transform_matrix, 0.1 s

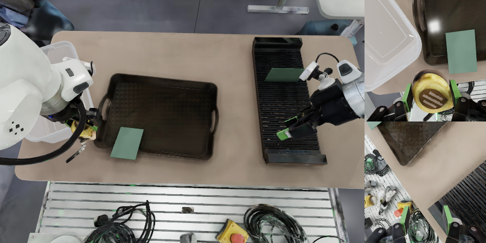R 369 -250 167, -11 53 -84, 68 -58 -45, 55. L 364 294 169, 0 0 -100, -7 -100 0, 62. Camera 150 18 759, 37 1 -93, 3 -100 0
right matrix: 0.726 0.680 -0.106 0.369 0.618 -0.577 0.533 -0.250 0.302 -0.452 -0.839 0.167; gripper: 0.055
left matrix: 0.997 -0.075 0.000 0.364 -0.075 -0.997 0.000 0.294 0.000 0.000 -1.000 0.169; gripper: 0.062

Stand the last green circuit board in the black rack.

right matrix: 0.789 0.608 -0.091 0.355 0.538 -0.611 0.581 -0.219 0.297 -0.507 -0.809 0.162; gripper: 0.056
left matrix: 1.000 0.004 0.000 0.388 0.004 -1.000 -0.002 0.318 0.000 0.002 -1.000 0.169; gripper: 0.023
